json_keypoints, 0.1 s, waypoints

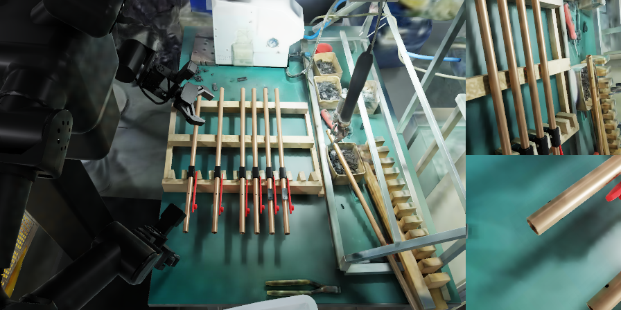R 182 -220 28, 20 28 -94, 82 -58 0, 29. L 262 222 146, 82 -12 -56, -16 -99 -1, 107. Camera 384 -610 1039, -4 60 -80, 100 6 0
{"right": {"points": [158.0, -253.9, 140.9, 161.5, -206.0, 28.2, 201.9, -234.5, 28.2]}, "left": {"points": [164.2, 237.2, 213.5, 252.5, 159.8, 145.6, 272.3, 284.8, 146.8]}}

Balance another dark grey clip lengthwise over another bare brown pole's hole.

{"right": {"points": [160.1, -251.5, 135.2, 164.9, -205.8, 22.1, 201.9, -231.5, 22.2]}}
